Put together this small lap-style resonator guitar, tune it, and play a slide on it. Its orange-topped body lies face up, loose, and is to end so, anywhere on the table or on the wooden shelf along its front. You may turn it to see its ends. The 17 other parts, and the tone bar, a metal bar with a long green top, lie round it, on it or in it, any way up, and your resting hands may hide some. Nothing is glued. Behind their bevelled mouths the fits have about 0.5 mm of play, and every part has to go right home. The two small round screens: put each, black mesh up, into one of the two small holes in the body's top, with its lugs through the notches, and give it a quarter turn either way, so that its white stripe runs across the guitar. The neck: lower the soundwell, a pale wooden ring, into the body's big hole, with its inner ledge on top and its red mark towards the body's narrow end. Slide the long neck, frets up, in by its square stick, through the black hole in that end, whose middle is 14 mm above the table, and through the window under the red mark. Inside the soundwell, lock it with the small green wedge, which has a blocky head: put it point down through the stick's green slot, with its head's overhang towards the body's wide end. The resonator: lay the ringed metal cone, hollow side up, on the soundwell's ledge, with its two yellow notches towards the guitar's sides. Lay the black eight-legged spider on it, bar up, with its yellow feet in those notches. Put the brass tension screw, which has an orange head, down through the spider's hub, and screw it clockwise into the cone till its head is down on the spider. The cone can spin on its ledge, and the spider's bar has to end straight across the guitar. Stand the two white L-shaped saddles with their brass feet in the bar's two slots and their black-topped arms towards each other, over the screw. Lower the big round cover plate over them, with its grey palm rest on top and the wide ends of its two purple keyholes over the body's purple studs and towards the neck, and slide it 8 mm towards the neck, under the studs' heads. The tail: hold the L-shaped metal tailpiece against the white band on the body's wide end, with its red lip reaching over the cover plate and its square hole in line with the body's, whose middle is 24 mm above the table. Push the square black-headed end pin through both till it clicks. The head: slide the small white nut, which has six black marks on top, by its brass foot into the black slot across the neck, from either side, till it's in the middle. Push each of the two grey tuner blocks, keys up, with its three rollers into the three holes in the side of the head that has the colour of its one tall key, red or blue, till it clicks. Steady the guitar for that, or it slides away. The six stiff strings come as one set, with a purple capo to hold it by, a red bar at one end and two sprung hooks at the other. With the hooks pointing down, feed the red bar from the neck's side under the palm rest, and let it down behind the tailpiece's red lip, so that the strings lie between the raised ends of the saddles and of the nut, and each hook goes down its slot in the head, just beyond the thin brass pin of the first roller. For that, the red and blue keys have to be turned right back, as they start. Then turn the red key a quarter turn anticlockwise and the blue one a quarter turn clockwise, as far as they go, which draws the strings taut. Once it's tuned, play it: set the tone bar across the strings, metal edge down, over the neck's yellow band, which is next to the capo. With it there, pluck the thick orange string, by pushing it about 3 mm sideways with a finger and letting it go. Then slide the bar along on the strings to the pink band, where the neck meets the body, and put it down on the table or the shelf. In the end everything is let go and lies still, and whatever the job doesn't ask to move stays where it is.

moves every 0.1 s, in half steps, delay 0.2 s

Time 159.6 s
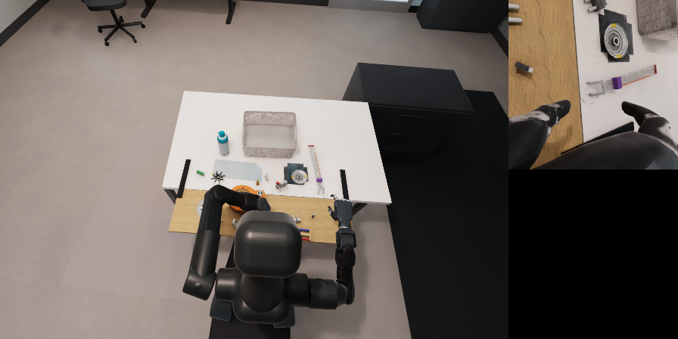C559 R604777370474572565512436576048e608795273 L544808344538586534508533406045e473734357

L498514500502504504500e516496499
L496514498500506502500
L496516500500506504500
L498510502
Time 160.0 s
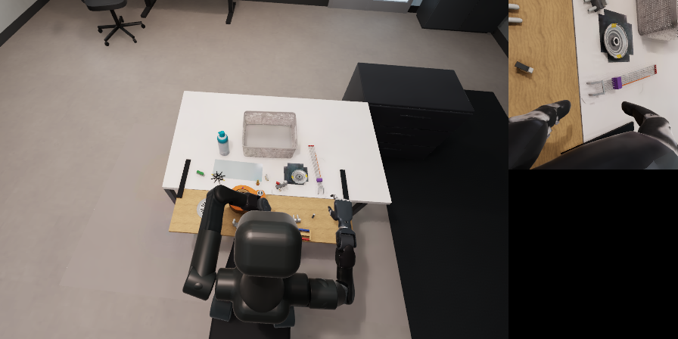C559 R604777370474572565512436576048e608795273 L544811344537587533505534406045e475734357

L500504498
hold
hold
hold
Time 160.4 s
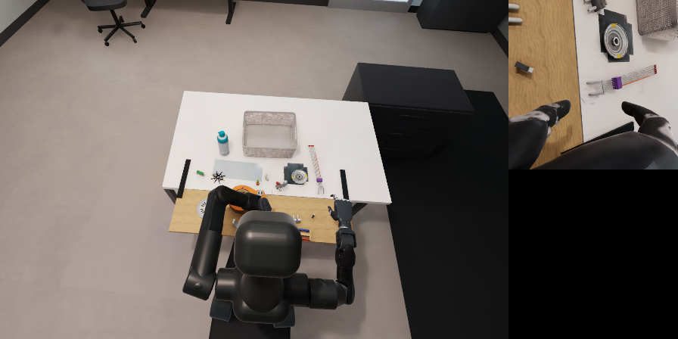C559 R604777370474572565512436576048e608795273 L544812344537587533504534406045e476734357

L502506504
L503512508
L503514510502500500500
L502512506
L504512502
L504512502
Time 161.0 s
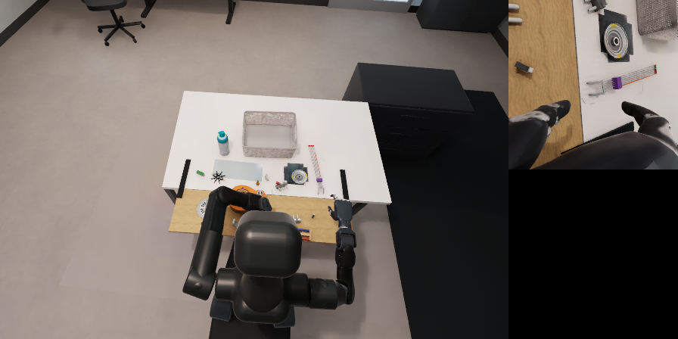C559 R604777370474572565512436576048e608795273 L544814346537587534503535407045e477735356

L502512500
L502510500
L502508502
L502504500
